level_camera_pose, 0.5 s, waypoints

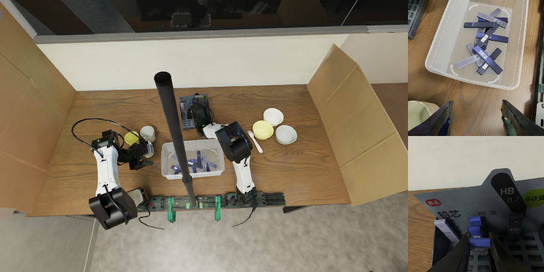R -60 881 681, -24 36 90, 96 20 18, 18. L -252 827 334, 63 75 21, 32 -1 -95, 49. Camera 1007, 0 88 48, 100 0 0
R485720420476536590596520518018 L437707333563575521532499405049

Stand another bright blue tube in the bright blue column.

R485725419477536590596521517004 L437707333563575520531499405050
